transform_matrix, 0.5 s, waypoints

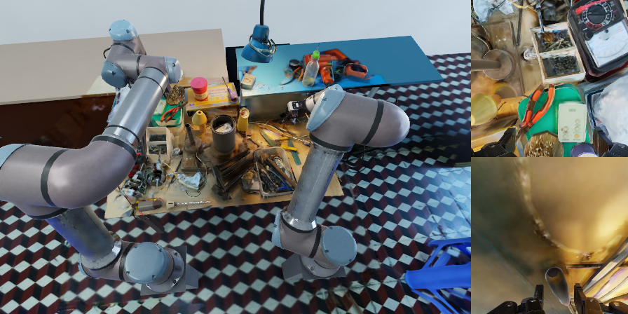R 658 -263 31, 22 62 -75, -94 34 0, 38. L 637 305 269, 12 -3 -99, 26 97 0, 87. Camera -118 30 1006, 50 -3 -86, -8 -100 -1
right matrix: -0.250 -0.942 0.225 0.658 -0.705 0.336 0.624 -0.263 -0.664 -0.002 -0.748 0.031; gripper: 0.038
left matrix: -0.957 0.262 0.123 0.637 0.260 0.965 -0.032 0.305 -0.127 0.001 -0.992 0.269; gripper: 0.087

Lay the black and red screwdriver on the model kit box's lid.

right matrix: -0.251 -0.942 0.224 0.662 -0.704 0.336 0.626 -0.249 -0.665 -0.001 -0.747 0.015
left matrix: -0.957 0.262 0.122 0.637 0.260 0.965 -0.032 0.305 -0.126 0.001 -0.992 0.269; gripper: 0.088
